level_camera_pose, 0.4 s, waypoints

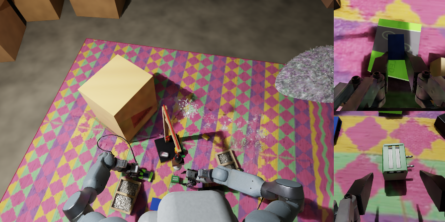R 59 1412 276, -70 71 8, 11 0 99, 64. L -192 1439 310, 63 77 -10, -14 -1 -99, 20. Camera 1476, -2 88 48, 100 2 0
R515853319430571508511500599064 L452860328563577490486499401020

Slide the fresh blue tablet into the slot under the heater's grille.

R515853319430571508511500599065 L458853326563577490486499401000
